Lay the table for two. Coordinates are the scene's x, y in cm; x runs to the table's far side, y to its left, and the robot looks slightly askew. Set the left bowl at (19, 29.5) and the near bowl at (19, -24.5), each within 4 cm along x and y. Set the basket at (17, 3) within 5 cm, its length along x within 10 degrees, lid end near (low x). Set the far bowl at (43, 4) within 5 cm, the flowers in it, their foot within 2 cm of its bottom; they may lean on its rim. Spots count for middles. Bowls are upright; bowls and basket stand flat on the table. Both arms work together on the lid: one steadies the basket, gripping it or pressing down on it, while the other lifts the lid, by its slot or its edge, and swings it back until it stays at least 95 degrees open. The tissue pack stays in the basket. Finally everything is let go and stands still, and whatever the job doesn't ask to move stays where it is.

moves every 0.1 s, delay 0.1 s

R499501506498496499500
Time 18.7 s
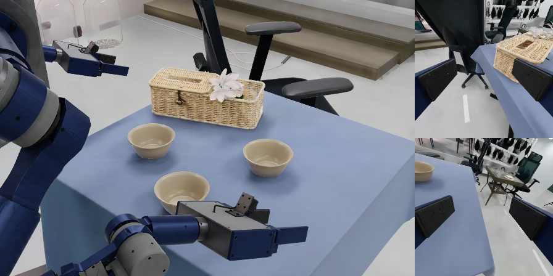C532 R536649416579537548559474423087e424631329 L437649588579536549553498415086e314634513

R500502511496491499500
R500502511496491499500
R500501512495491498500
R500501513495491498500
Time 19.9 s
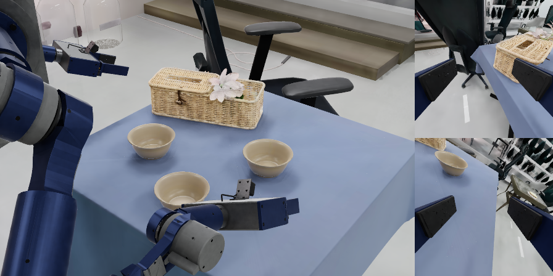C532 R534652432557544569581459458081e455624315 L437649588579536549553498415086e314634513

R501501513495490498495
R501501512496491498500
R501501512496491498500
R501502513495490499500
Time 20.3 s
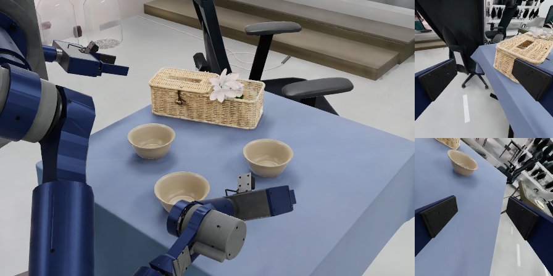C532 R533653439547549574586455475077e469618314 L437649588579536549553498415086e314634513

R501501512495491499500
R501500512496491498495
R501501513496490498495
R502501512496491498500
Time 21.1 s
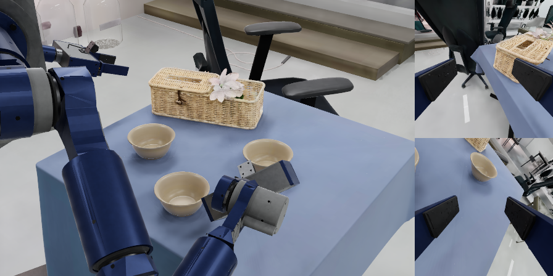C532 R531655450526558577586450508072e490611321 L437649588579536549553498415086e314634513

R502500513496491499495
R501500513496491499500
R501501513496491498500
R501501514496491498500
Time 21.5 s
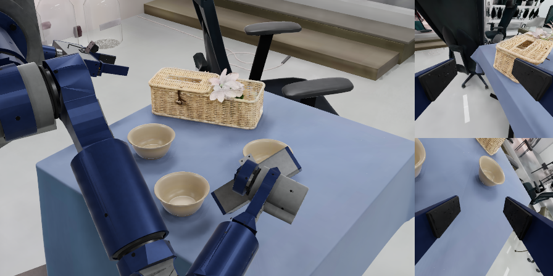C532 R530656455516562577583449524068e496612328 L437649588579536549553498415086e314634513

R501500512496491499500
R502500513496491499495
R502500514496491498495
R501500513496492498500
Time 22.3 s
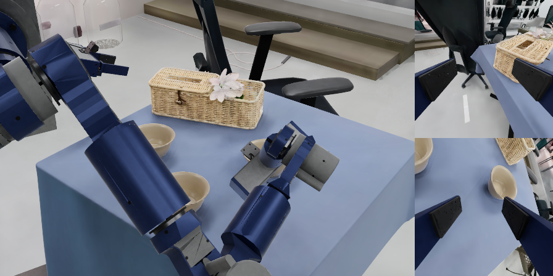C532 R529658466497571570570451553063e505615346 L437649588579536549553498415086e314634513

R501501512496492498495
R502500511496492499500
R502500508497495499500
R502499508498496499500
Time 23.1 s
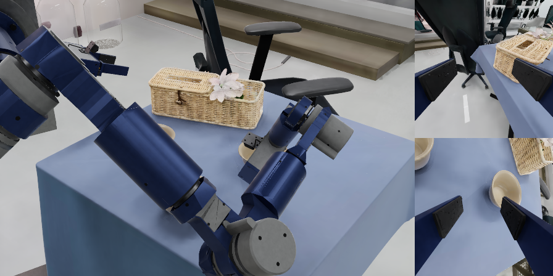C532 R528658474486578562557455569058e511613361 L437649588579536549553498415086e314634513

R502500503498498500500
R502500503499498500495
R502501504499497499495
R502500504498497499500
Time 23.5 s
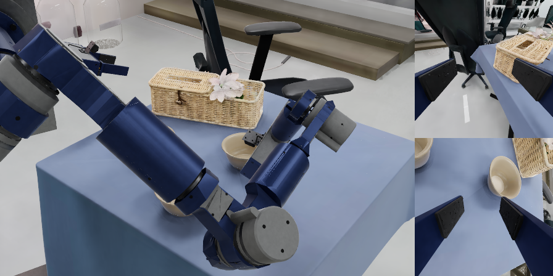C532 R528659475484579559553456573055e512612366 L437649588579536549553498415086e314634513

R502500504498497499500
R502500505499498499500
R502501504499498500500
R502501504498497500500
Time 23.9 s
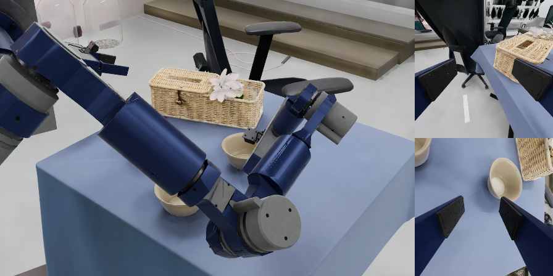C532 R527659477482580557549457576054e513611370 L437649588579536549553498415086e314634513

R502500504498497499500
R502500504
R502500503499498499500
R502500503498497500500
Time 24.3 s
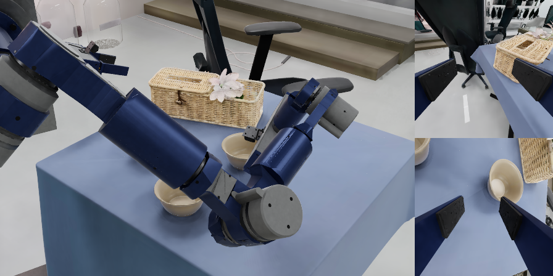C532 R527659479480582554545459579054e513610374 L437649588579536549553498415086e314634513

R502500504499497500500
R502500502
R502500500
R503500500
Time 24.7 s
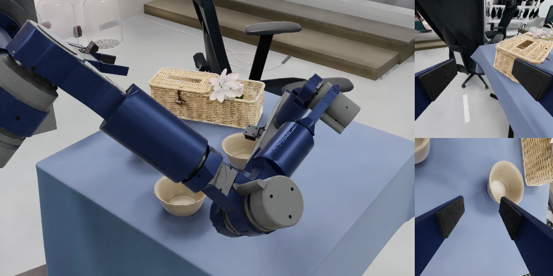C532 R527659480478582552542460581054e514609377 L437649588579536549553498415086e314634513

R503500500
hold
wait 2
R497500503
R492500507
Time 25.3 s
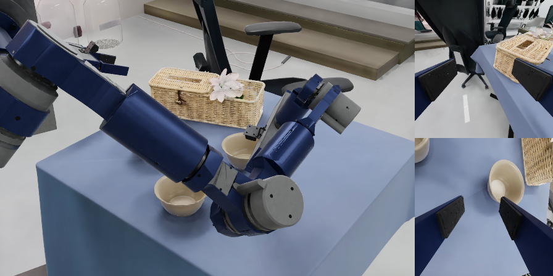C532 R527660481478583552542460581054e514609377 L437649588579536549553498415086e314634513

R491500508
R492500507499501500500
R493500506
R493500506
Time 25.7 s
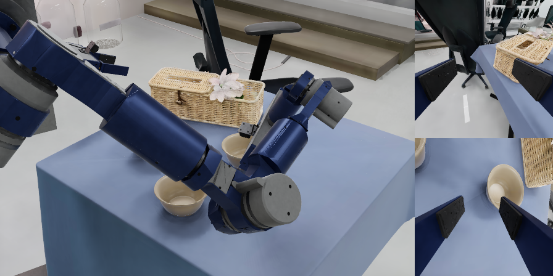C532 R524660484478583551543461581054e513610379 L437649588579536549553498415086e314634513

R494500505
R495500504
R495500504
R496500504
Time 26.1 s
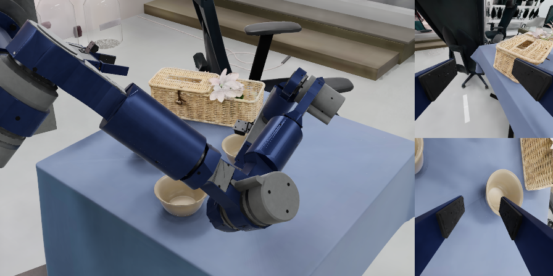C532 R522660485479583551543461581054e513610381 L437649588579536549553498415086e314634513

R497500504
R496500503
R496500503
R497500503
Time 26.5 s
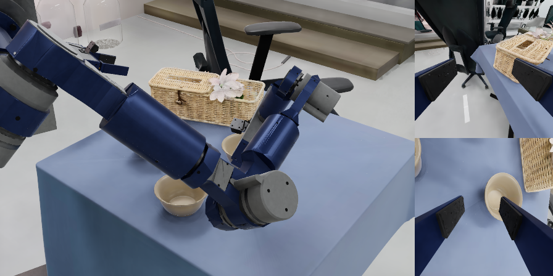C532 R520660487479583551542461581054e512610382 L437649588579536549553498415086e314634513

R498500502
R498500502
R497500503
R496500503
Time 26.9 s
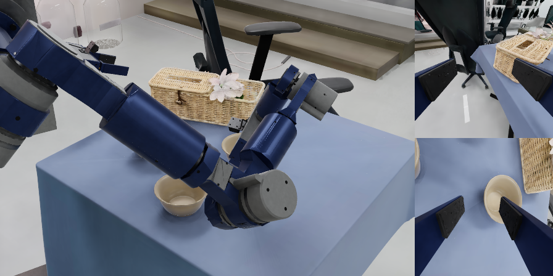C532 R519660488479583551542461581054e512611382 L437649588579536549553498415086e314634513

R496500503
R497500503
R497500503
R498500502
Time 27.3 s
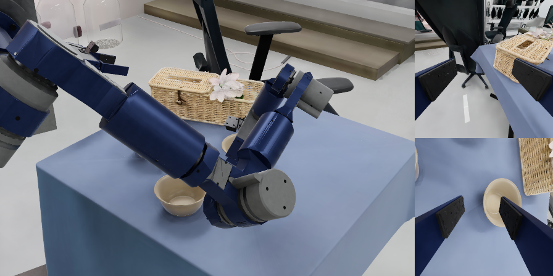C532 R517660489479583551542461581054e512611383 L437649588579536549553498415086e314634513

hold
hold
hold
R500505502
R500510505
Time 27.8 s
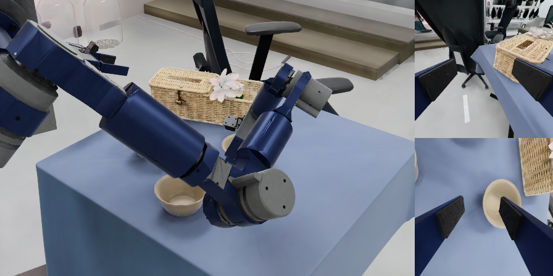C532 R517660490479583552543460581054e511611384 L437649588579536549553498415086e314634513

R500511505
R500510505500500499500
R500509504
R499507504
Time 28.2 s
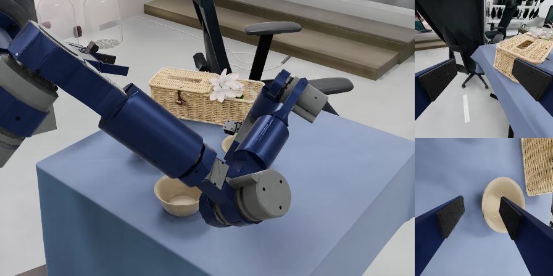C532 R517664492480583552542460581054e510613385 L437649588579536549553498415086e314634513

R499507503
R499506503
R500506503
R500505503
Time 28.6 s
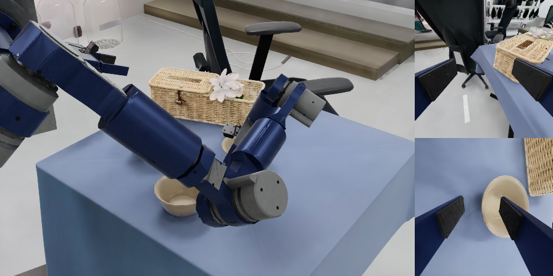C532 R517667493480583552542460581054e509613387 L437649588579536549553498415086e314634513

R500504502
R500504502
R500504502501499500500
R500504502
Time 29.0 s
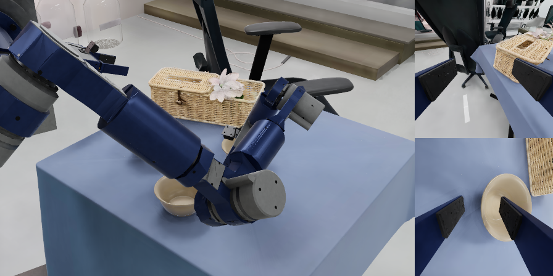C532 R517669494480583552542460581054e508614387 L437649588579536549553498415086e314634513

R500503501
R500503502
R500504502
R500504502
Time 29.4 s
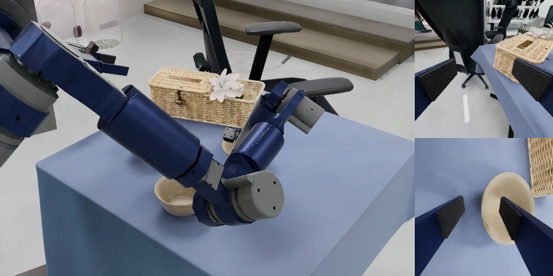C532 R517670495479583552542459581054e508614388 L437649588579536549553498415086e314634513

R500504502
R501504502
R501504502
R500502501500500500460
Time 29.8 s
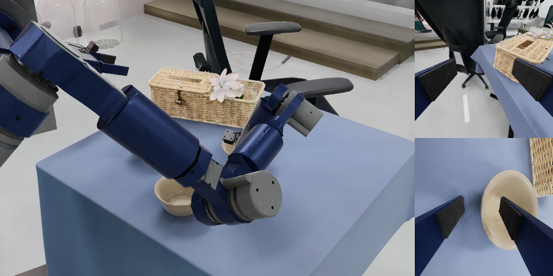C532 R517672496479583552542459581054e507615389 L437649588579536549553498415086e314634513

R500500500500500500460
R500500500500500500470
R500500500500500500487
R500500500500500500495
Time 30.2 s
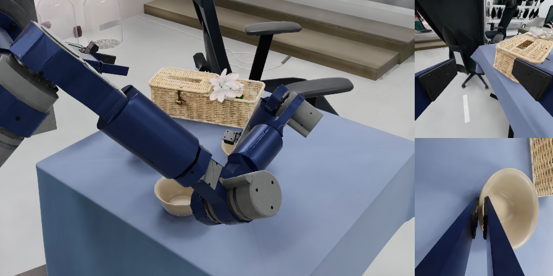C532 R517672496479583552541459581006e507615389 L437649588579536549553498415086e314634513

R500500500500500500495
R500500500500500500495
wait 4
R495484498500499500495
R490467496
R476465490500495500495
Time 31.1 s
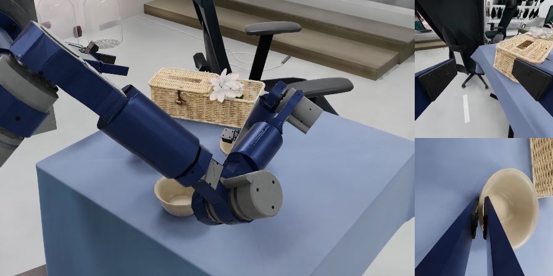C532 R515668495479583551541460582006e508614388 L437649588579536549553498415086e314634513

R464468483500491500495
R459470481500491500495
R459470481500491500495
R460471482500491499495
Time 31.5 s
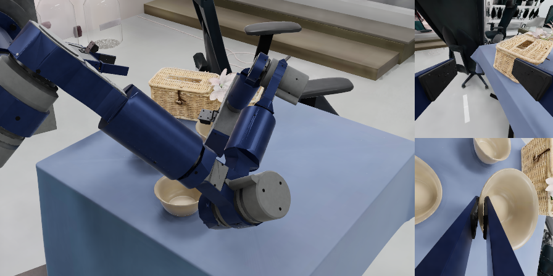C532 R498652487472583548530460587006e510612384 L437649588579536549553498415086e314634513

R462473482500492499495
R473481488500494500495
R486491494500497500495
R492495497
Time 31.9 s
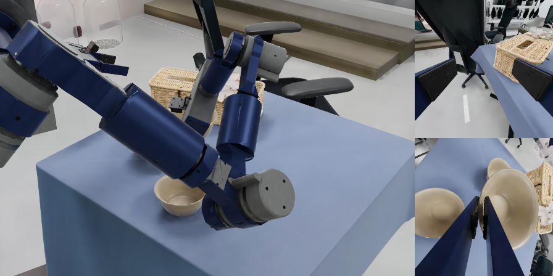C532 R487644482468583546523460589006e511611383 L437649588579536549553498415086e314634513

R490496496500497500495
R488497495500496500495
R488497494500496500495
R488497494500496500495
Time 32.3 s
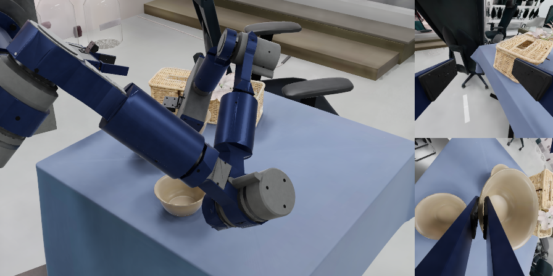C532 R483643480467583544519460590006e511611383 L437649588579536549553498415086e314634513

R488497495500496500495
R488500495500496500495
R488504495500495500495
R488505495500494500495
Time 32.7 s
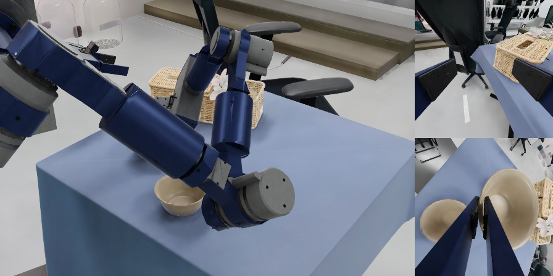C532 R477643478464583542513460591006e511612383 L437649588579536549553498415086e314634513

R488505495500494500495
R489504495500495500495
R490506496500496501495
R491508496500495501495
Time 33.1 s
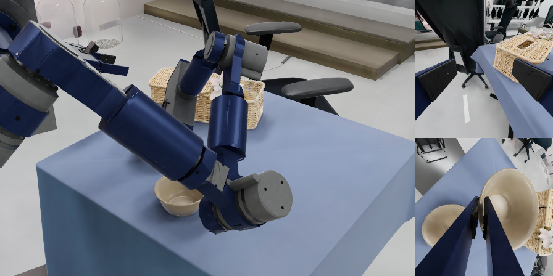C532 R473645475461583539506460591006e510613383 L437649588579536549553498415086e314634513

R490509496500494500495
R490510496500494500495
R490510496500494500495
R491510496500495500495
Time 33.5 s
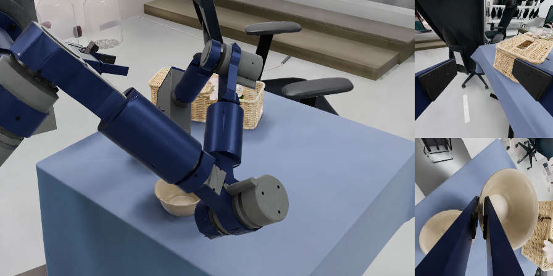C532 R468649473457583535497460591006e509615383 L437649588579536549553498415086e314634513

R492508496500496500495
R491508496500495500495
R491509496500494500495
R491510496500495500495
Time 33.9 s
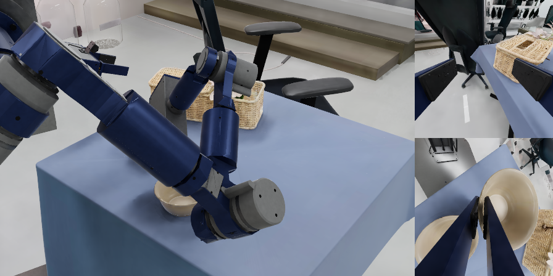C532 R465652472455583532491460591006e507616382 L437649588579536549553498415086e314634513

R491510496500495500495
R490510496500494500495
R490510496500494500495
R492509496500495500495
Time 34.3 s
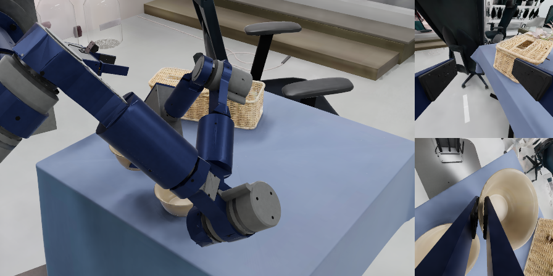C532 R461657470452583528483460590006e506618383 L437649588579536549553498415086e314634513

R493508497500496500495
R492509497500495500495
R491510496500495500495
R492509496500495500495
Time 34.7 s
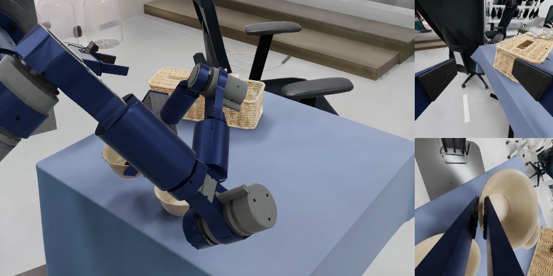C532 R457661468450583525476460588006e504620383 L437649588579536549553498415086e314634513

R492509496500495501495
R493508497500496501495
R494506498500497500495
R494506498500497500495
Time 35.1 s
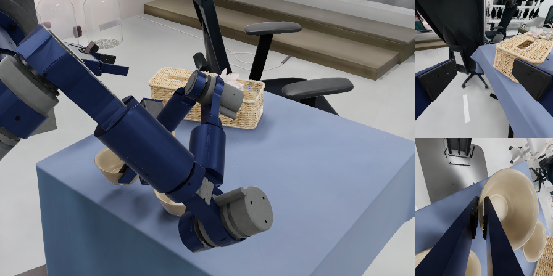C532 R455664467448583521471460587006e503621383 L437649588579536549553498415086e314634513

R496504499
R498504499
R499506499500499500495
R499506500
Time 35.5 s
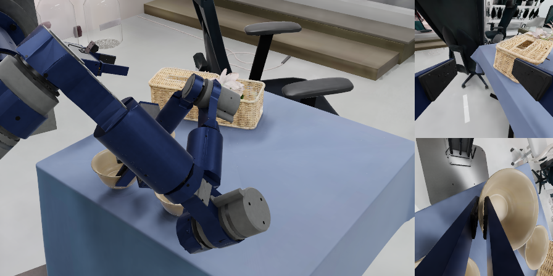C532 R453666466448583520469460586006e502622383 L437649588579536549553498415086e314634513

R499505500
R499505500
R499504500
R499504499500499500495
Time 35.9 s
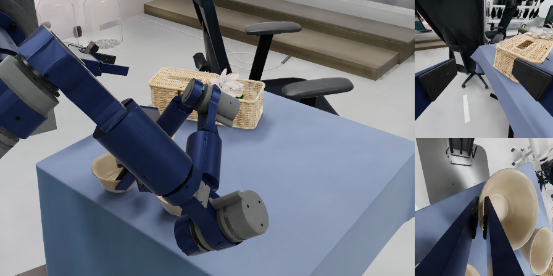C532 R453668466448583520469460586006e502622383 L437649588579536549553498415086e314634513

R500505499
R500505500
R499504500
R499504500
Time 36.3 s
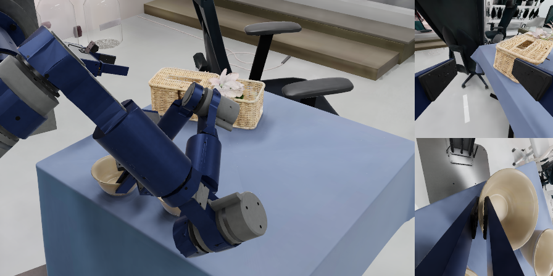C532 R453670466448583520469460586006e501623382 L437649588579536549553498415086e314634513

R499504500500499500495
R499505499
R499504500
R499502500500499500537
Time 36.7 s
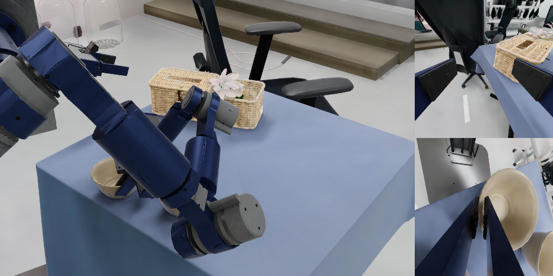C532 R453672466447583519468460586006e501623382 L437649588579536549553498415086e314634513

R500500500500499500537
R500500500500500500521
hold
hold
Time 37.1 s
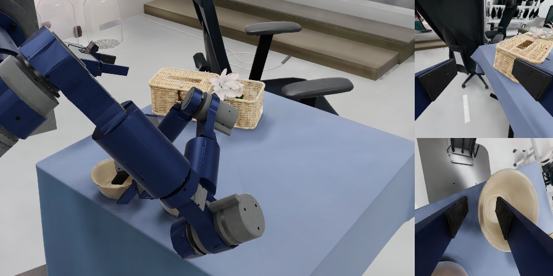C532 R453672466447583519467460586042e501623382 L437649588579536549553498415086e315635516

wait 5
R503488496 L511492493500504504500
R506476492 L523483486501508509500
R507479492 L518486490501506507494
R506486494 L511491495501503503494
R505488495500501500500 L507495496500503502500
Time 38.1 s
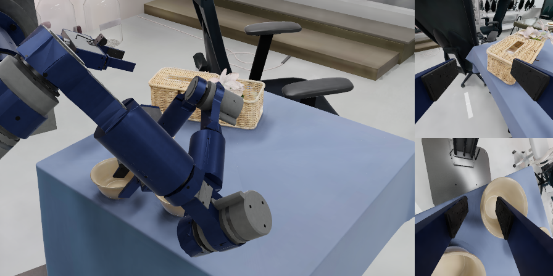C532 R455665463447583519467460586042e503621381 L444644583579544543546503411081e321640526

R505488495 L507495497500503502500e508504520
R505488495500501501500 L507494497501502503500
R505488495 L508494496501502503500
R503492497 L505496498
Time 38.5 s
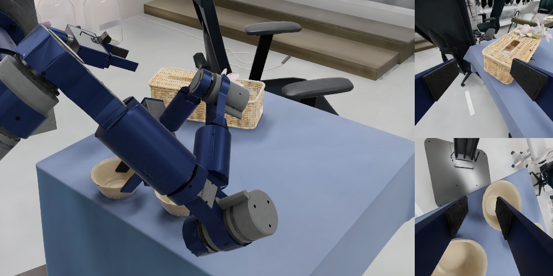C532 R457659461447582520469459586042e505619379 L447642582579546540543505410081e325641532

R505493496500503501506 L504497498500501501500e504501513
R508493494500504502506 L504498498500502501500e503500515
R510493494500504501500 L504497498500502501500
R509492494500505501500 L504497498500502502500
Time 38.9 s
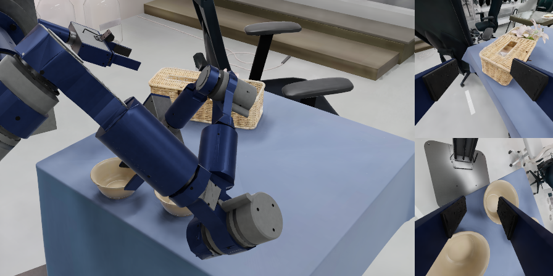C532 R460656459447582522474459587048e507618376 L448641581579548538541506409081e328642536

R509492493500505502500 L504497498
R510492493500504502500 L504497498501501501500
R510492493500504502500 L504498497500502502500
R508494495500504501500 L503498498e506500513
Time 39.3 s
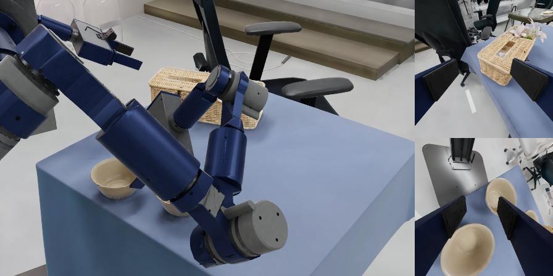C532 R464653456446580526481458589048e508617371 L450640580579550537538507408081e332643541

R507495495500504501500 L507497497501503503500
R508494494500504502500 L510497494501505506500
R509494494500505502500 L512495493501506506500
R507495495500504501500 L510495495501505504500
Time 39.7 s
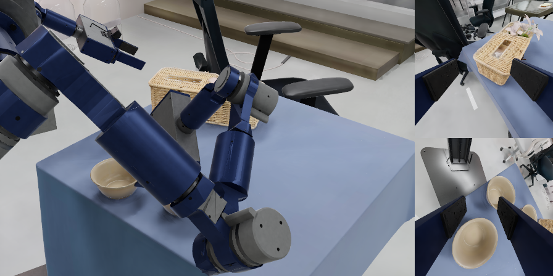C532 R468650454446579529487458590048e509616366 L453639578577555532532510406081e340643549

R507497495500504502500 L510499495501505506495
R508497494500505502500 L512502493501507508495
R508497494500505502500 L511501494500507507500
R508498495500506503505 L510502495500507507500
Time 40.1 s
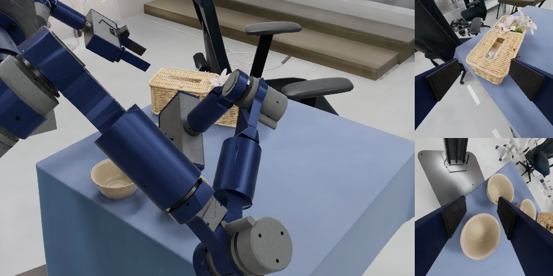C532 R471649452446577533494457590048e509615360 L458640575574562525521513403076e350641558

R509500494500508503505 L510504494501508509500
R508501494500508503500 L510504495501508508500
R506505496500508503500 L511503495501508508500e522487522
R505508497500509503500 L510504494501508508500
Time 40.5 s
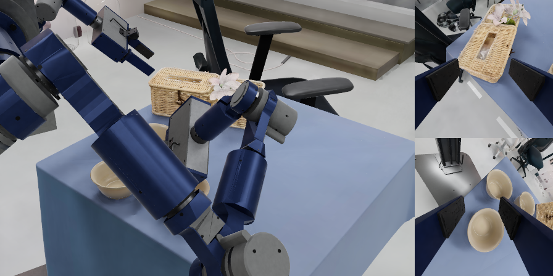C532 R474649450447575540507457590052e507615353 L462642572568571517508516402076e360637567

R504508496500509503500 L511502495501508507500
R503505497500505502500 L506502497501505505500
R502505498500504502500 L505501498501504504500
R502506499500506502500 L507503496501505505500
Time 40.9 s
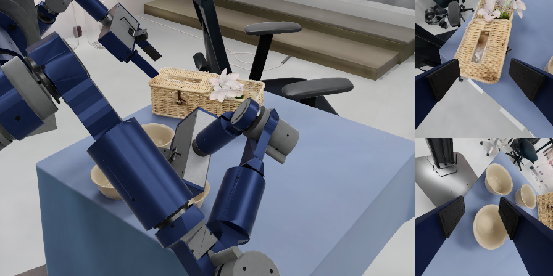C532 R475651449448573544516457589052e504616348 L465643571563576513499517402076e367633573

R503507498500506502500 L508503496501505506500
R503506498500505502500 L506502496500505505500
R502505498500504502500 L505501497500504503500
R501504498500504502500 L504502497500503503500
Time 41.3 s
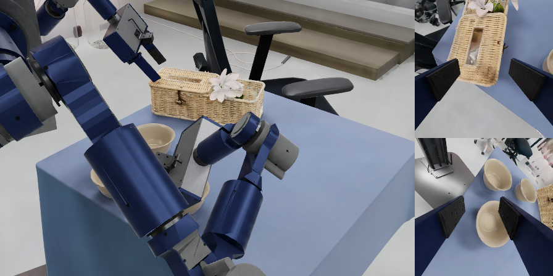C532 R476654449450571549525458587052e502617344 L467645569558581509490518402076e373630575

R501504499500504502500 L505502497500503504500
R501504499500503501500 L505501497501504504500
R502504499500503501500 L504501498501503503500
R502504499500503501500 L504501498500503503500
